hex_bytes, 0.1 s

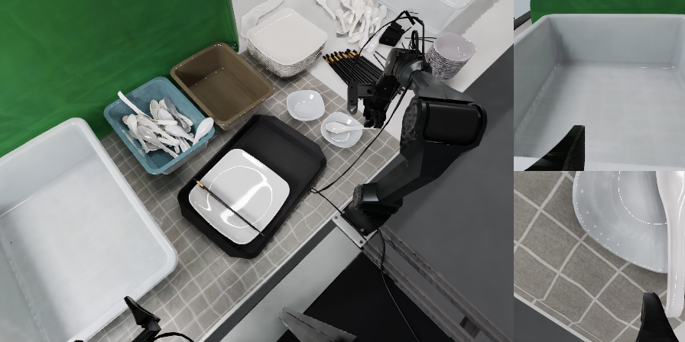R 329 670 476, 2 100 2, 12 -3 99, 32. L -283 581 -51, -68 18 71, 73 2 69, 98. Camera 774, 0 91 41, 100 0 0

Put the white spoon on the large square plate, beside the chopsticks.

79C83E8288077FE7D8AAC800800800800800800002
